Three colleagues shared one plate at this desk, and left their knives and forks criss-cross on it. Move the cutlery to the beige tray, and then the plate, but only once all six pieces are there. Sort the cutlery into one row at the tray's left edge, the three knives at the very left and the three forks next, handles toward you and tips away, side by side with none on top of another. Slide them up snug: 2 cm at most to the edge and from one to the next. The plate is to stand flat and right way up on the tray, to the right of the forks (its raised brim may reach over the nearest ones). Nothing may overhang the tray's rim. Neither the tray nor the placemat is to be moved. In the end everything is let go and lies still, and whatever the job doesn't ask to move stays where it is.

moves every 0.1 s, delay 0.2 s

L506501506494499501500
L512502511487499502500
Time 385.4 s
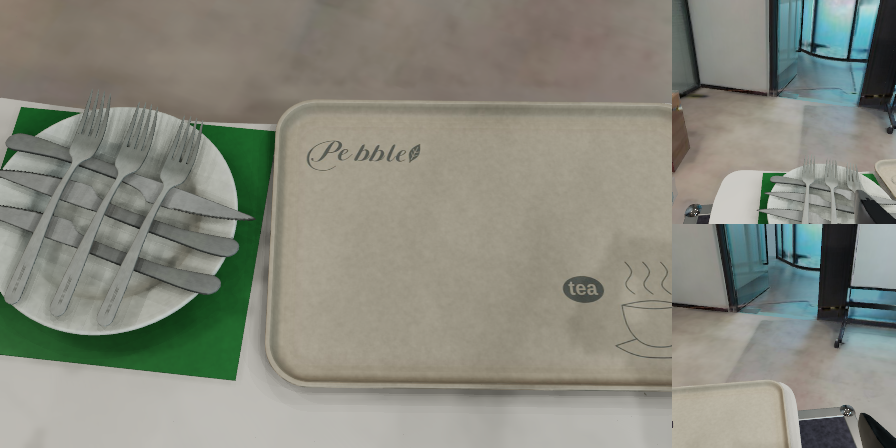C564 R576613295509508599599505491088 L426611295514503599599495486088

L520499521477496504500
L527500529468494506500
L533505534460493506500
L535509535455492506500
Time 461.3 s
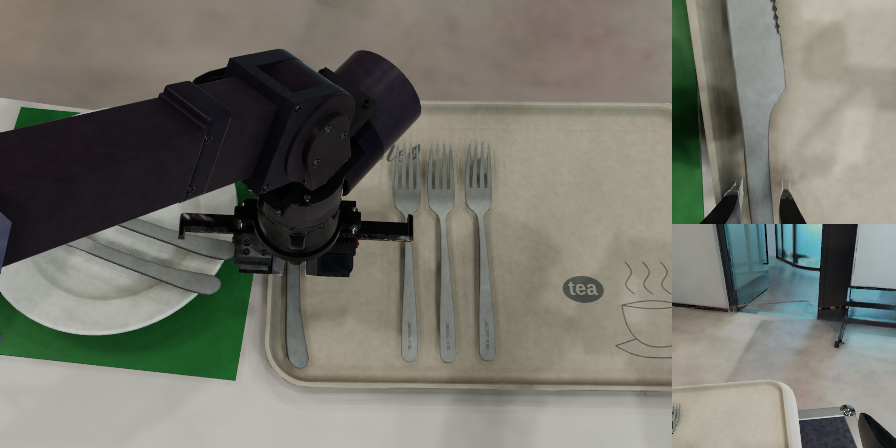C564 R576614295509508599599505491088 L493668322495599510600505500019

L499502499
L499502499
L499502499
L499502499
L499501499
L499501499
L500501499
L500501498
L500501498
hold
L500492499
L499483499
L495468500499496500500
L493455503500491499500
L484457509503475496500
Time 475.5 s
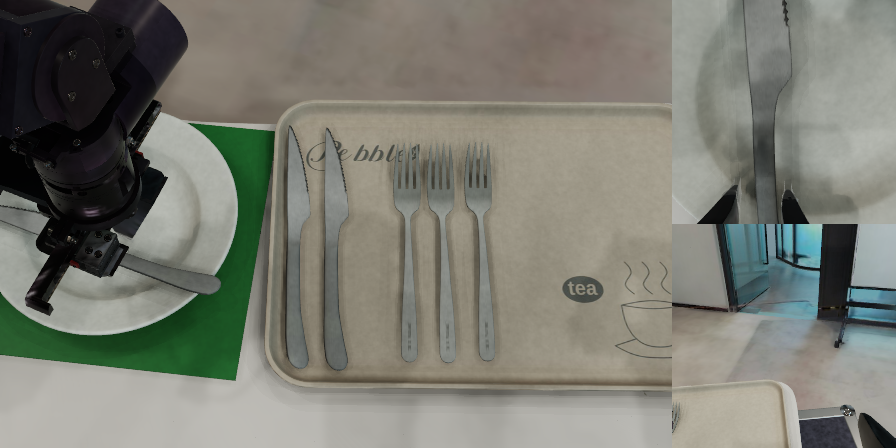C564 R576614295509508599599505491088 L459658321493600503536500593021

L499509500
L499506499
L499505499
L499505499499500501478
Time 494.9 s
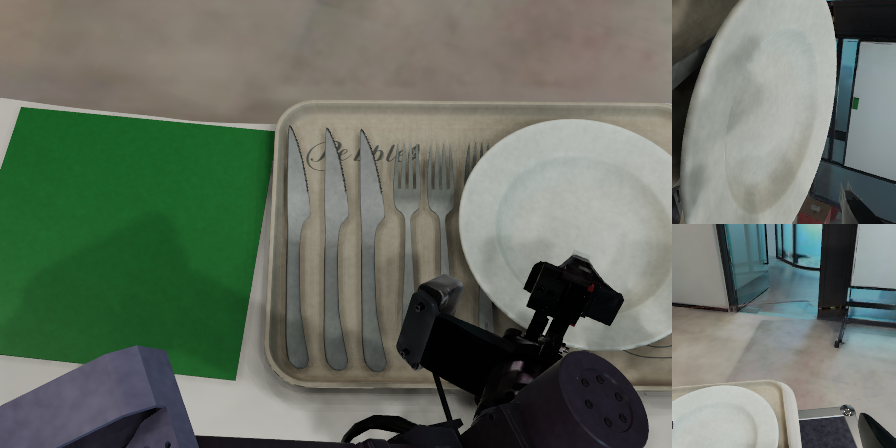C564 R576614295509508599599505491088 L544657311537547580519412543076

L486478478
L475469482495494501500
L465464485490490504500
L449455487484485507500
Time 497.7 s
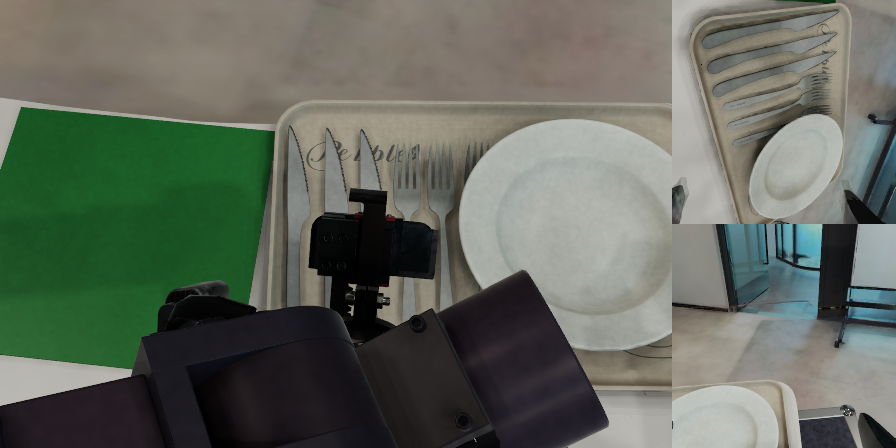C564 R576614295509508599599505491088 L506620292505581558507442581076

hold
hold
hold
hold
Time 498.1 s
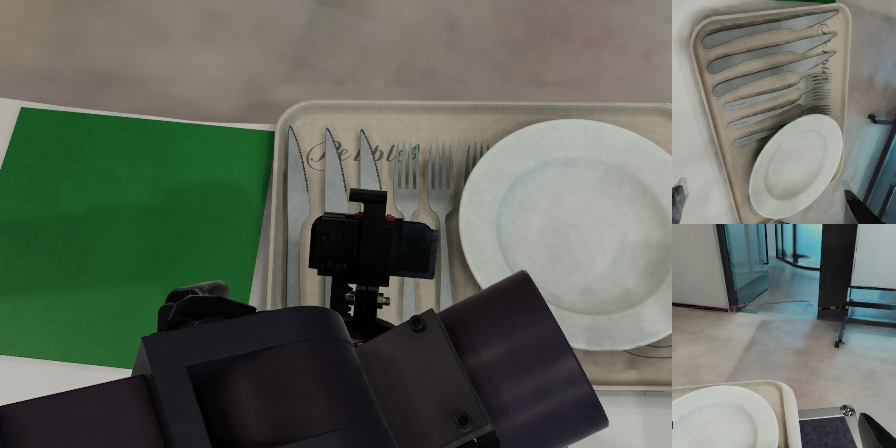C564 R576614295509508599599505491088 L506620292505581558507442581076

done
